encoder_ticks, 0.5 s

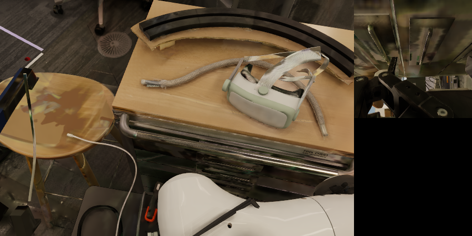R joints -67 93 -2 -93 68 91 84, 300 -127 -345, 71 71 0, -1 2 -100, 87. Camera -102 14 794, 51 11 -85, 21 -98 0
1286,3104,2029,989,2821,3086,2999,87

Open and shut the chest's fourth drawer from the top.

1277,3104,2020,995,2807,3080,2992,87
